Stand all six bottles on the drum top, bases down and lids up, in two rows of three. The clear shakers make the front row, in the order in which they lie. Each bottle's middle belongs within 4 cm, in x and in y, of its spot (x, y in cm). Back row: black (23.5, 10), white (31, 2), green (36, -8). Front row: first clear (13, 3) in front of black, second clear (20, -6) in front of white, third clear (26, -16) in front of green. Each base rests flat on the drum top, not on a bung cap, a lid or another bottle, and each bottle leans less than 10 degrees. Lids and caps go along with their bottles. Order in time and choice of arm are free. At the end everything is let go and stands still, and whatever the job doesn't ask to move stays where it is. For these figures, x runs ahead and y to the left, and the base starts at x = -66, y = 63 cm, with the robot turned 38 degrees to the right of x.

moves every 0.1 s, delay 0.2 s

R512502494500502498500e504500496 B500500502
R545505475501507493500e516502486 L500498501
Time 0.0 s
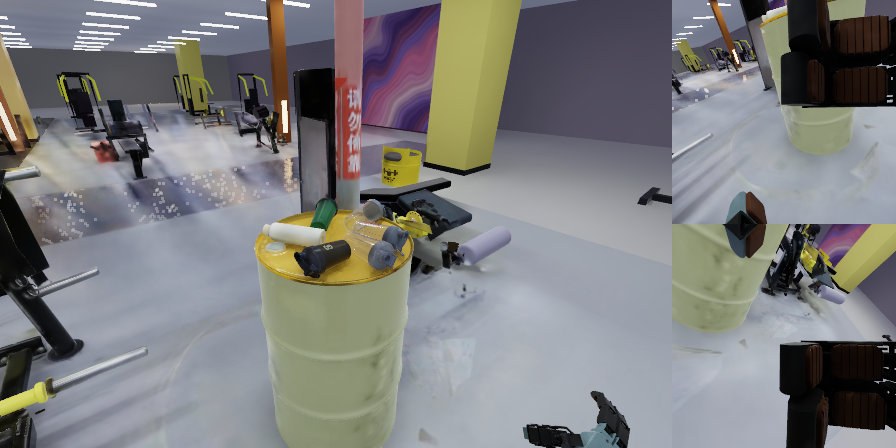C524 R612662353478571567403493476145e606631256 L408682326467546583594509532147e392635244 E500524

R583505451502512485500e531502472 L500498501
R610497428502514476500e543498460
R619480413501512470500e552490451
R614459407501508465500e557480447
R598439410500502462500e556470449
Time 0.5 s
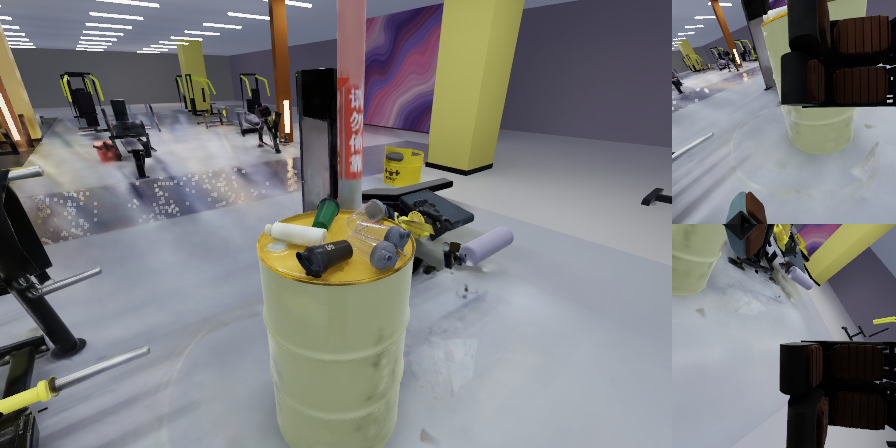C524 R650662329509570571402521492145e620629243 L408682326467546583594509532147e392635244 E500524

R575428423498496462500e552461453
R552426440496492466500e544457462
R532434457495491471500e536458471
R517450472496491479500e525467483
R508471485497494488500e514479491
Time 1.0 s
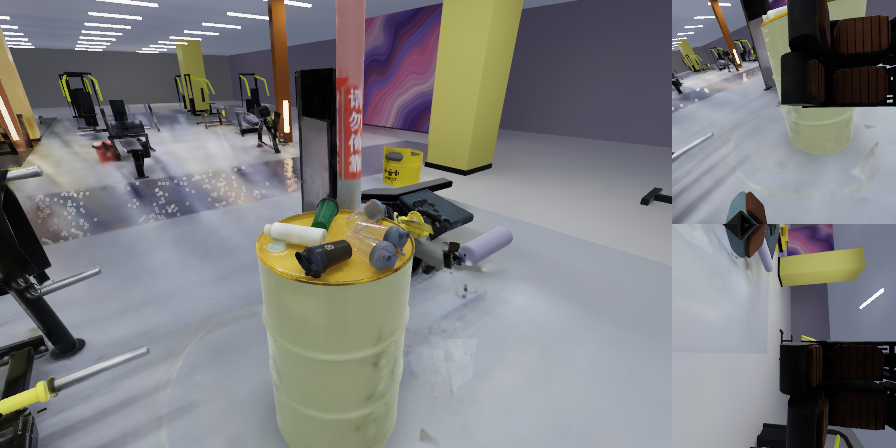C524 R693627289546551573437577487145e647613220 L408682326467546583594509532147e392635244 E500524

R502489495499498495500e505492497
R501497499
hold
hold
hold
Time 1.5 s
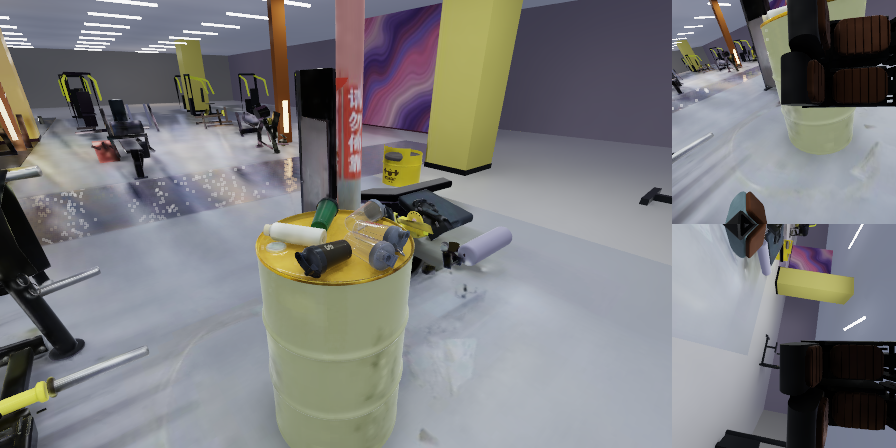C524 R696617284548546575451585480145e653604216 L408682326467546583594509532147e392635244 E500524

hold
R501497499500499500500e502497499
R504493501498498498500e506491498
R509486503495497495500e511484498
R513479505492495494500e516475498
R514473508490493492500e519467500
R514468512489491490500e520462504
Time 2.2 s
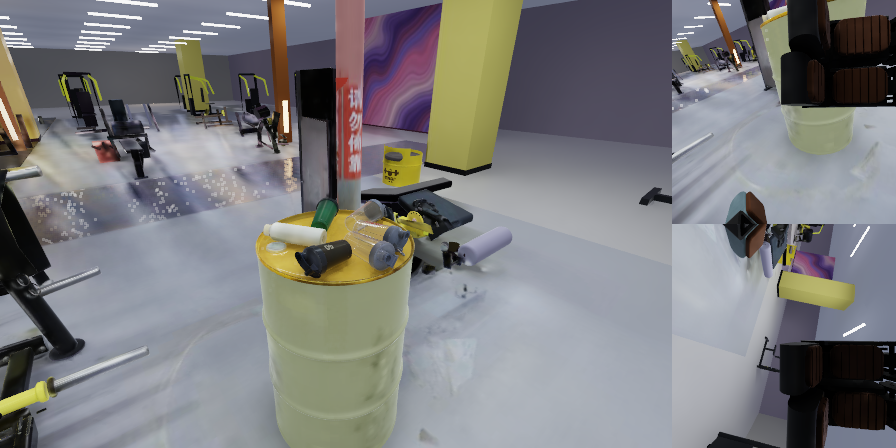C524 R699612285548547574456586474145e656599216 L408682326467546583594509532147e392635244 E500524

R513464518487490489500e520456508
R510462524485490488500e519450512
R505461531483489488500e517446518
R499462538481487487500e513444525
R492465543481486487500e508445532
